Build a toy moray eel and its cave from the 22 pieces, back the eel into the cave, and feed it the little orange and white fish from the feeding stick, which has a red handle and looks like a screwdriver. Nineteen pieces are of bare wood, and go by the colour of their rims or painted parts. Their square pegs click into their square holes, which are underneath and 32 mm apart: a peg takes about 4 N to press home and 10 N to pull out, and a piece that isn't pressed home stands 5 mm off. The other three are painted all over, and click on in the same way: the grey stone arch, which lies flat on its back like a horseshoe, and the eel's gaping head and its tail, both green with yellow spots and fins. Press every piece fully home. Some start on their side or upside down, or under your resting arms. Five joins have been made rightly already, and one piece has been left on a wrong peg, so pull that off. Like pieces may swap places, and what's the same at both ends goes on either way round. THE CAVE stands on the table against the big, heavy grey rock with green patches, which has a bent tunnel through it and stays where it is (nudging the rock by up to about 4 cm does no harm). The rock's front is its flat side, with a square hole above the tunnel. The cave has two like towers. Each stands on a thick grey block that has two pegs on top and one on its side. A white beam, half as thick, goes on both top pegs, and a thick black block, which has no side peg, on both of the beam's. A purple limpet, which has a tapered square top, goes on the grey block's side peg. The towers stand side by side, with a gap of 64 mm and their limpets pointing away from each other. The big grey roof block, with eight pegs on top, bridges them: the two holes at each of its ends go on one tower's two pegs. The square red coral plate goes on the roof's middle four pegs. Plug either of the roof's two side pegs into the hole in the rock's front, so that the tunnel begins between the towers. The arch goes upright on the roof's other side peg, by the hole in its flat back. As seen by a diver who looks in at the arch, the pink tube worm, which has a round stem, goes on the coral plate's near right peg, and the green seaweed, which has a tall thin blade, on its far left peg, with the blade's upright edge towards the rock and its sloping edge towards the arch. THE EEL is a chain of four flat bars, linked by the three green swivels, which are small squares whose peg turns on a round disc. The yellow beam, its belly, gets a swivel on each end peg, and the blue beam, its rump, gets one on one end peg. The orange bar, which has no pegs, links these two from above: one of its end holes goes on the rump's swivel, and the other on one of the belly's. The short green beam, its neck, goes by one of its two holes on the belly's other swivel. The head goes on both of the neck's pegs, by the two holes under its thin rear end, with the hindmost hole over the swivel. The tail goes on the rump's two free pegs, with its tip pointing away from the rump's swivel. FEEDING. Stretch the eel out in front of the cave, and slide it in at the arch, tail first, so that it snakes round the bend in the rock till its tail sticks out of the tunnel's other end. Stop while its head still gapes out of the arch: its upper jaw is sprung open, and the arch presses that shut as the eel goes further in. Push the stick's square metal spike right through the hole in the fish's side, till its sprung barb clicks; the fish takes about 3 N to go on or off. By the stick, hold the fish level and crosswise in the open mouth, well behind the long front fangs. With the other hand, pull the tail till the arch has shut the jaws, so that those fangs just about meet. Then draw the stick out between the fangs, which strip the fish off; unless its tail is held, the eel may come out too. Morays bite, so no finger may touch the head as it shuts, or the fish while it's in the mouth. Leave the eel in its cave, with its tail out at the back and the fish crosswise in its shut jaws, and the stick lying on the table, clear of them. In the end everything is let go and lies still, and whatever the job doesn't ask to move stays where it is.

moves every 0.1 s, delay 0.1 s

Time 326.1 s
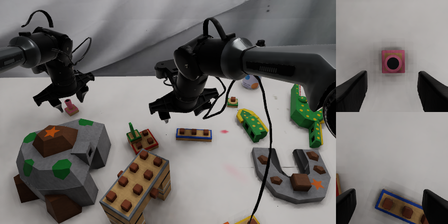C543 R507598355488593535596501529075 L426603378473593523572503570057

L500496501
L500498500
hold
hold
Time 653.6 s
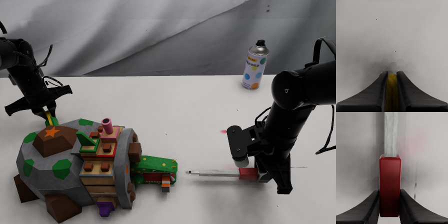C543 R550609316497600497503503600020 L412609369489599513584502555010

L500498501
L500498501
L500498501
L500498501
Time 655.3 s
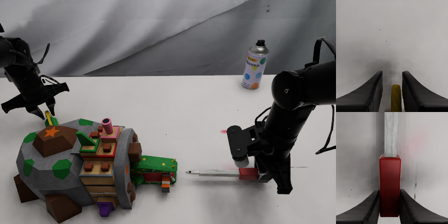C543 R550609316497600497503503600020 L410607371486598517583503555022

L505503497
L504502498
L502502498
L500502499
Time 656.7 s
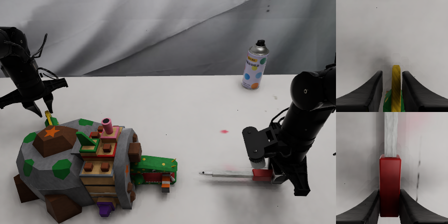C543 R559609315497600497504503600020 L412600367487598513583504555022

R504503500 L501485502
R502505500 L501486502
R501506500 L502486502
R501506500 L502487502
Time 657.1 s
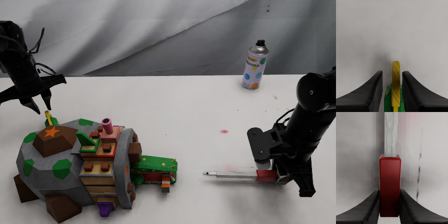C543 R560610315497600497504503600020 L412598367487598513583504555022

R501507500 L501489502
R500509500 L501492503
R500508499 L501494503
R500507498 L501494503
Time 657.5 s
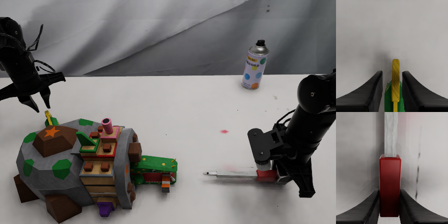C543 R560611316496600499504501600020 L412596367487598514583504555022

R500506498 L500494504
R500505498 L500495503
R500505499 L500497502
R500505499
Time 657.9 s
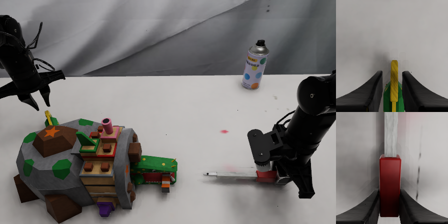C543 R560611315496600498504502600020 L412595367487598515583503555022

R500504499
R500502500
hold
hold
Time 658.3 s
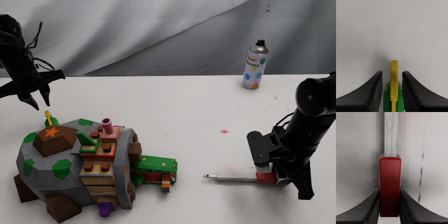C543 R560612315496600497504503600020 L412595367487598515583503555022

hold
hold
R500500500500500500514
R500500500500500500514
R500500500500500500509
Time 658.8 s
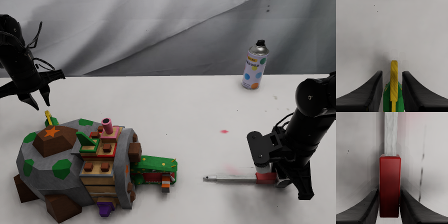C543 R560612315496600497504503600028 L412595367487598515583503555022

hold
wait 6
R500489500
R500479500
R500466501
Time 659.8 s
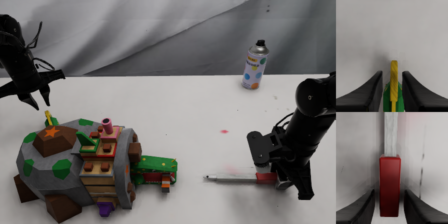C543 R560612315496600497504503600032 L412595367487598515583503555022

R501456501
R501461500
R501469499
R501481499
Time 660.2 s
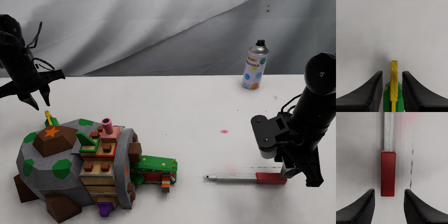C543 R560601316496600498504502600032 L412595367487598515583503555022

R502488499
R501493500
R501494501
R501494501
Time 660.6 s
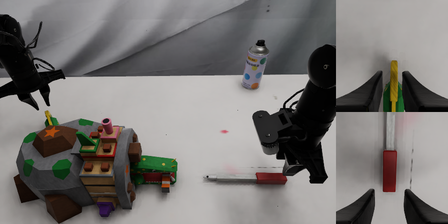C543 R560599315496600497503503600032 L412595367487598515583503555022

R501494501
R501494501
R501496500
hold
hold
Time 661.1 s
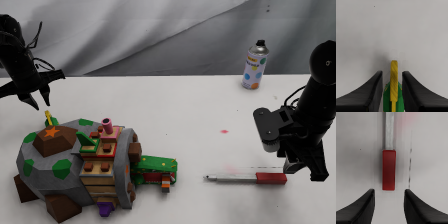C543 R560597316496600498504502600032 L412595367487598515583503555022

hold
hold
hold
hold
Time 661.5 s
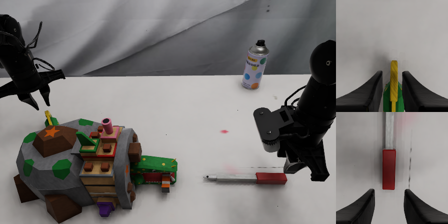C543 R560597316496600498504502600032 L412595367487598515583503555022

hold
hold
hold
hold
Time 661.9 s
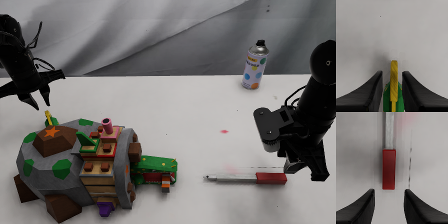C543 R560597316496600498504502600032 L412595367487598515583503555022

hold
hold
hold
hold
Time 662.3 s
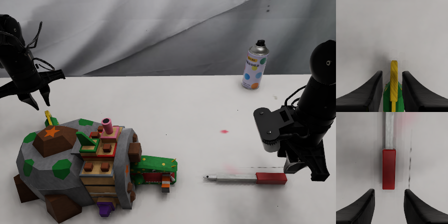C543 R560597316496600498504502600032 L412595367487598515583503555022

done
